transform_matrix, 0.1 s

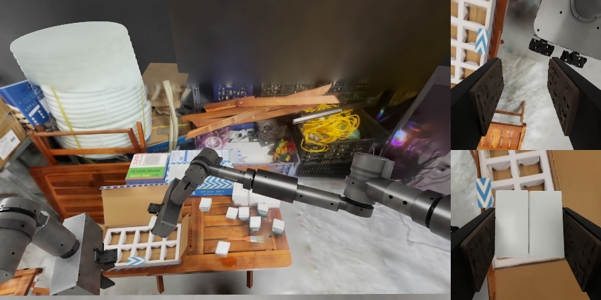R 434 221 173, 4 50 -86, 100 -9 0, 42. L 255 287 252, 2 -6 -100, -94 -34 1, 34. Base. Camera 81 1 829, 73 0 -68, 0 -100 0
right matrix: 0.077 0.996 0.042 0.434 0.860 -0.088 0.503 0.221 0.505 -0.003 -0.863 0.173; gripper: 0.042
left matrix: 0.341 -0.940 0.017 0.255 -0.938 -0.341 -0.065 0.287 0.067 0.006 -0.998 0.252; gripper: 0.034
base: 0.000 0.000 0.000

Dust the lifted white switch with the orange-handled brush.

right matrix: 0.075 0.996 0.040 0.426 0.861 -0.085 0.501 0.230 0.503 -0.003 -0.864 0.171; gripper: 0.036
left matrix: 0.341 -0.940 0.017 0.255 -0.938 -0.341 -0.067 0.287 0.069 0.007 -0.998 0.252
base: 0.000 0.000 0.001
